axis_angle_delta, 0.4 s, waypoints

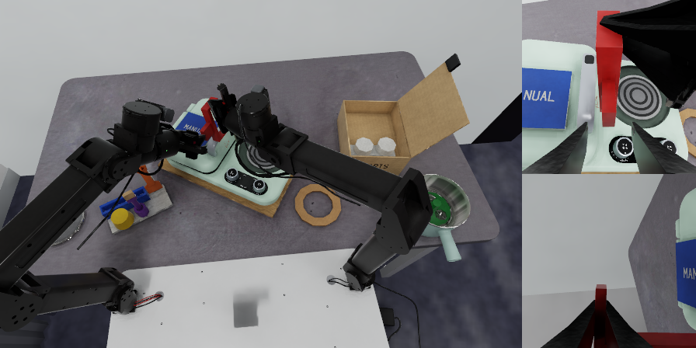R 377 34 306, 77 60 -21, -16 -14 -98, 8. L 306 77 278, 61 -52 -60, -51 -83 20, 34. Camera -146 -44 865, 50 -3 -87, -9 -100 -1

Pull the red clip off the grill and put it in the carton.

right gripper: 0.0
left position: -0.5 0.2 0.2; rotation: 0.35 0.42 -0.83 1.0; gripper: 3.5
